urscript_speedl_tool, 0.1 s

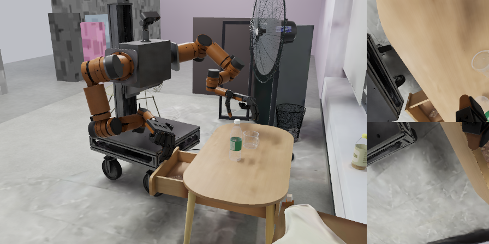R -112 770 1606, -17 98 -7, 9 8 99, 73, tips -94 -70 153, -118 -144 156, -95 -164 152, -37 -90 43, -19 -109 35. L 339 647 1875, -29 86 -42, 96 25 -14, 120, tips -93 56 162, -156 185 142, -132 207 138, -37 90 43, -18 109 35. Base. Camera 805, 0 34 94, 100 0 0

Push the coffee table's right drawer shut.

speedl(in_tool([0.281, 0.092, 0.095, -0.06, -0.20, -0.35]), a=5) # right
rq_move(131) # right
set_thumb([0.000, 0.000, 0.000]) # right
set_index([0.000, 0.000, 0.000]) # right
set_middle([0.000, 0.000, 0.000]) # right
set_ring([0.000, 0.000, 0.000]) # right
set_little([0.000, 0.000, 0.000]) # right
speedl(in_tool([0.000, 0.000, 0.000, 0.00, 0.00, 0.00]), a=5) # left
rq_move(53) # left
set_thumb([0.000, 0.000, 0.000]) # left
set_index([0.000, 0.000, 0.000]) # left
set_middle([0.000, 0.000, 0.000]) # left
set_ring([0.000, 0.000, 0.000]) # left
set_little([0.000, 0.000, 0.000]) # left
set_base([0.000, 0.000, 0.00])
